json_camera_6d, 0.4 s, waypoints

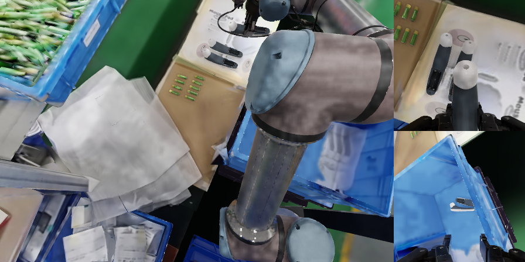R 553 -200 735, -34 50 80, 64 -49 59, 42. L 186 -382 890, -9 25 96, 10 -96 26, 33. Camera 903, -1 -27 -96
{"right": {"position": [0.553, -0.200, 0.735], "rotation": [-0.685, -0.713, 0.153, 0.643, -0.492, 0.587], "gripper": 0.042}, "left": {"position": [0.186, -0.382, 0.890], "rotation": [-0.990, -0.122, -0.065, 0.102, -0.961, 0.257], "gripper": 0.033}}

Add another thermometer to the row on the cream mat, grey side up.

{"right": {"position": [0.553, -0.201, 0.735], "rotation": [-0.685, -0.713, 0.153, 0.643, -0.492, 0.587], "gripper": 0.042}, "left": {"position": [0.134, -0.420, 0.987], "rotation": [-0.913, -0.407, -0.014, 0.390, -0.884, 0.256], "gripper": 0.000}}
